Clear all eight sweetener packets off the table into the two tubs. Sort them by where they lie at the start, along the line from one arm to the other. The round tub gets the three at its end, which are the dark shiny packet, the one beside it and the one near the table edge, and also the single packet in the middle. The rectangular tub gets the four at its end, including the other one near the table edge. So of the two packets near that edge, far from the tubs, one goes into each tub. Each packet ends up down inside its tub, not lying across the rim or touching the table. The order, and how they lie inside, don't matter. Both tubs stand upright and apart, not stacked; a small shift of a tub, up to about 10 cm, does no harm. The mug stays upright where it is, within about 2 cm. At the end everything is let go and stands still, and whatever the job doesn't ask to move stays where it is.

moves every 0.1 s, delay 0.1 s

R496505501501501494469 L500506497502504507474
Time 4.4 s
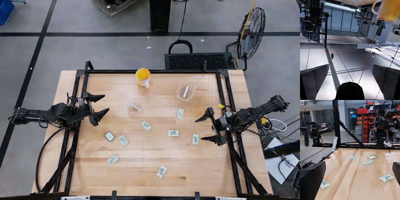C566 R555711307402498478478503598080 L446705341592492539462516591080

R493510502501501488469 L499512494504508513474
R495506502500501491480 L499509494503507510484
R494507502501501490500 L498509494503507510500
R492510502502502487500 L497511494504508513500
R494506502501502491500 L498508495503506510500
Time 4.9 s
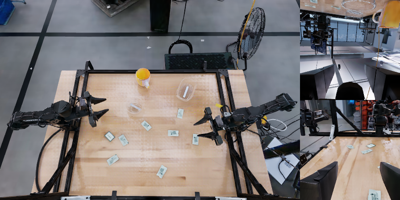C566 R552714308403514480481505598050 L445710338595507530470506595055

R495507501500501491500 L499509495503506510500
R493510503501501487500 L499512494504508514500
R494506502501501491500 L499509495503507511500
R494507502501501490500 L499509494503507511500
R492510502501502487500 L499511494504508514500
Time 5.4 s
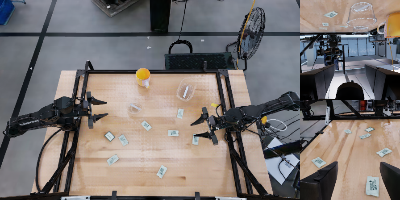C566 R549718309407532482483506598050 L444715336595525519481496598055

R494506502501502491500 L499507495503506510500
R495508501501501491500 L499508495503506510500
R492511503501501487500 L499511494504507513500
R494506503501501491500 L499508495503506510500
R495508502501501490500 L499508495503506510500
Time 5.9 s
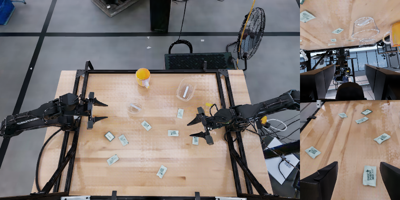C566 R546722310415550485487507599050 L444719333590543510495488599055

R493511502501502487500 L499511495503508513500
R494507502501501491500 L500507495503507510500
R495509502501501490500 L499508496503506510500
R493510502501501487500 L499511494504507513500
R495507502501501490500 L499508496503506510500
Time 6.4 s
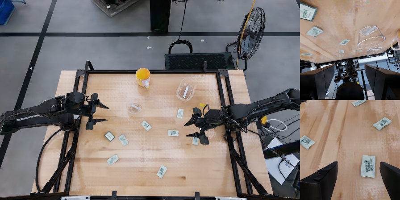C566 R543727310425565488491508599050 L443724330581559502509484598055

R495508502501501490500 L500508495503507510500
R493511502501502487500 L499511495504508514500
R495507502501501491500 L499508495503506510500
R495508502501501490500 L499508496503506510500
R493511502502501487500 L499513495504507514500
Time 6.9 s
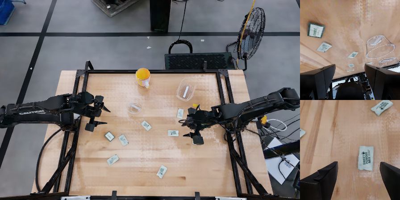C566 R540731311438578491494507600050 L443728328567574497524482595055

R495508502501501490500 L499509496503506511500
R496508502501501490500 L498509496503506511500
R494510502501502488500 L498511495504508513500
R495507502501501490500 L499508496504506510500
R496507502501501491500 L499508497503505510500
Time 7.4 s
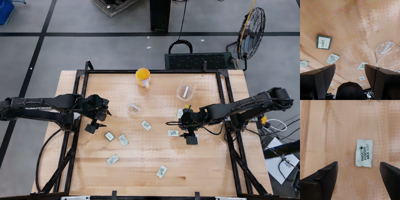C566 R537735312455589494497506600050 L442734326549587495539483590055

R495508502501501490500 L498509495503506511500
R495508502501501490500 L498509495503506511500
R495507503501501491500 L499508496503506510500
R495507502501501491500 L499507497503506509500
R496506501501501491500 L499507496502506509500
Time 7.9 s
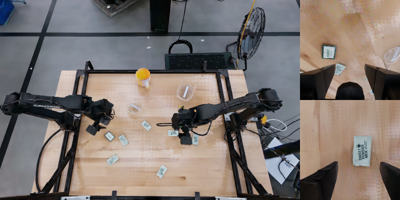C566 R535739313469595496500504600050 L441738324533594495550487586055

R497506501501501492500 L499506497502505508500
R497505502501501493500 L499506497502504507500
R497505502501501494500 L499506498502504507500
R497504501500501495500 L499505498502503506500
R498504501500501495500 L499504498502503505500
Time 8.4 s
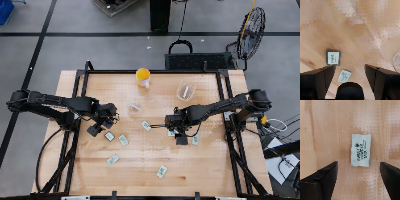C566 R533742314481598498502503600050 L441741323520598496558492581055

R498504501500501495500 L499504498502503505500
R498504501501500495500 L499504498502503505500
R498503501501500497500 L499502499501502504500
R499503501500500497500 L499503499501502504500
R499503501500501496500 L500503499501503504500
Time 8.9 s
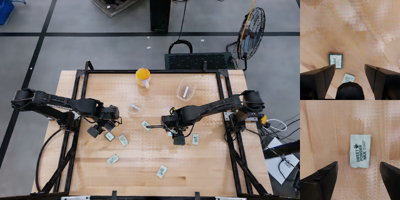C566 R532743314488599498503502600050 L440742322512599498562495578055

R498503501500501495500 L500504498502503505500
R498504501501501495500 L499504498502503505500
R498504501501500495500 L499504498502503505500
R498503501501500495500 L499504498501503505500
R498503501500500495500 L499503498501503505500
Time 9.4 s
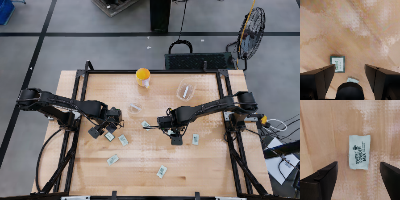C566 R531745314496600499504501600049 L440744321503600499566498575055

R499502501 L500502499501502503500
hold
hold
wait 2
R500503500 L500503495
R500506500 L500507491
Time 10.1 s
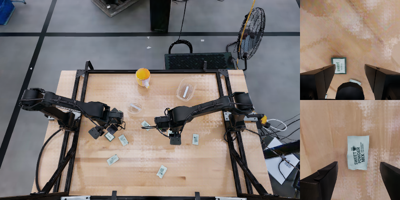C566 R531746315500600500504500600049 L440745320500600500568500573055

R501509500 L499510488
R501509500 L499510489
R501508500 L499510489
R501508500 L500509489
R501509500501500499500 L500509488
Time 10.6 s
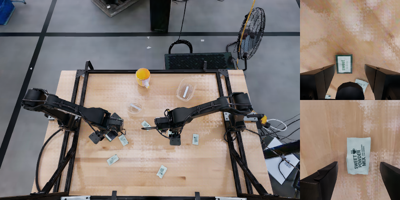C566 R531750315500600500504500600049 L440750315500600500568500573055

R500508500 L500510488
R500505500 L499507493
R500508500 L500508497
R501513500 L500511498
R501513501 L500511498
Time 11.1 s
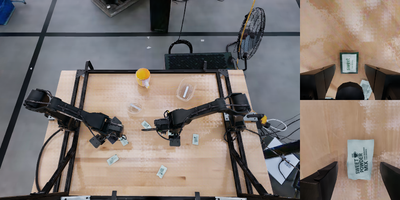C566 R531753314500600500504500600049 L440754311499600501568500573055

R500510501500500500495 L500508499499500500495
R500508500500500500495 L499508500499500500495
R501505500500500500493 L499505500500500500493
R501502500500500500493 L500503500500500500493
R501503501501500499493 L499502500500500500493
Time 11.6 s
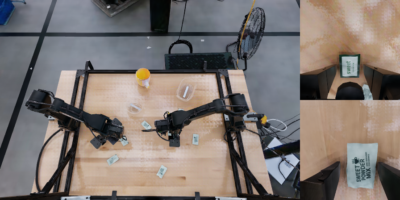C566 R531757314499600499504501600043 L440757310500600500568500573048

R501503501501500499493 L499502500500500501493
R501503501500500500493 L499502501501500501493
R502503501500500500493 L499503501501500500493
R502504502500500499493 L499503501500500500493
R502503501500500499493 L499502502501500500493
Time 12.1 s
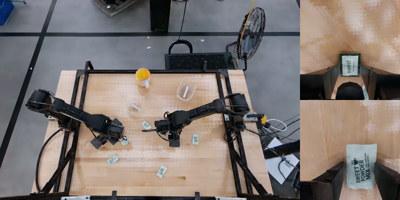C566 R530757314498600499504501600034 L440757310500600499568501573038

R506488510501500499495 L504487508501500500493
R509474519501500498495 L510472517502501500495
R512465531501500499506 L519462526501501500506
R515463538 L524462531
R516466544 L529465535
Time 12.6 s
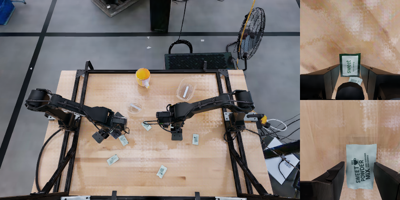C566 R534747323501600500504500600033 L446747318500600501568500574037

R517468545 L529467537
R517469546 L529468538
R517468546 L529468537
R518468545 L530468537
R518469545 L530468537501500500500
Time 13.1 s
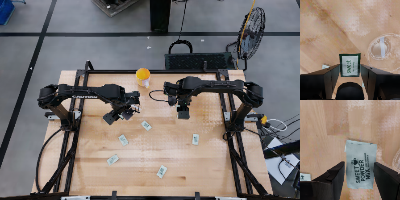C566 R542731346500600500504500600033 L461730336499600500568500574037

R511482527 L517481522
R503493508 L505494506
hold
hold
hold
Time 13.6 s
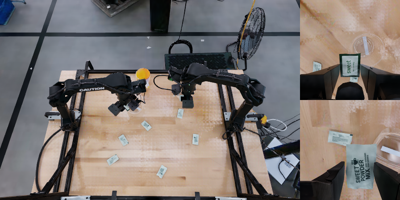C566 R545724355500600500503500600033 L467724344499600501568500573037

hold
R502504505 L501504502
R503507510 L503506504
R504509512501501499500 L504508505
R504509512 L504508504
R504509512 L504508504
R504508512 L503508504
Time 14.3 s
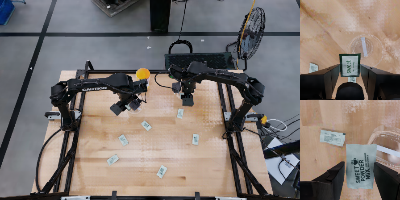C566 R547728360500600500505500600033 L468728346499600501568500574037

R504508511 L504507505
R504509511 L504507504
R503507508 L503505503
R503506508 L502505503
R504508510 L503507504
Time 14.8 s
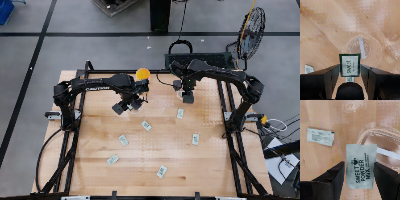C566 R548731365500600500505500600033 L469731347499600501568500574037

R504509512 L504508505
R504509512 L504508504
R505508511 L503507504
R505509511 L503507504
R504509512 L503508504
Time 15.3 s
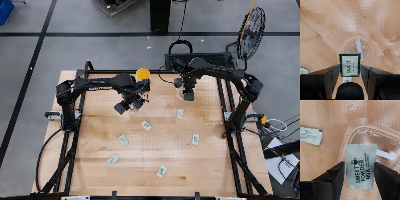C566 R550735370500600500505500600033 L471735349499600501568500574037

R504509512 L504508504
R503506508 L503505503
R503506508 L503505503
R504507510 L503506504
R504508512 L504507504
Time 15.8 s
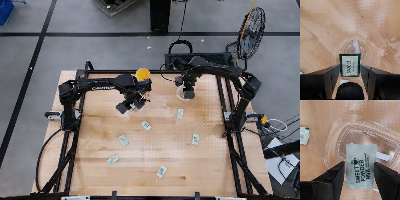C566 R552739375500600500505500600033 L472738351499600501568500574037

R504509511 L504507504
R503507508 L503506503
R502509504 L502508502499500499500
R501512502 L501512501
R501515501 L501515501
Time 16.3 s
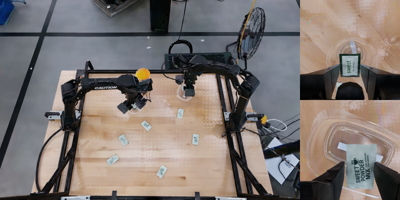C566 R553743379500600500505500600033 L474742353500600500568500574037

R500515501 L501515501
R501515502 L502515501
R501514502 L502515501
R500514501 L501514502
R500510500 L500510501
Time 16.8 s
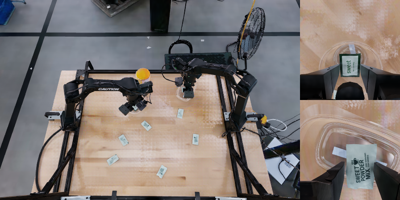C566 R554750380500600500505500600033 L474750353500600500568500574037

R500505500500500500516 L500505501500500500514
R501501500500500500516 L500501500500500500513
R501500500500500500511 L500500500500500500509
hold
hold
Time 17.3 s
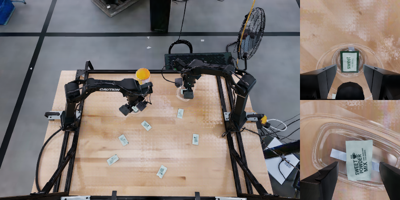C566 R554752380500600500505500600048 L474752353500600500568500574049

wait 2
R500480499 L500480499
R500460497 L500459499
R495455486 L505453492
R492462475 L511461485
R488466465 L517465477
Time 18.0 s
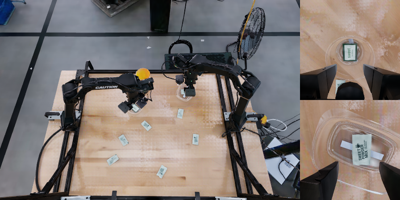C566 R553739377500600500504500600048 L476738351500600500568500573049

R487467460 L520465474
R492480475 L513479484
R497493492 L504493495
L499501502
hold
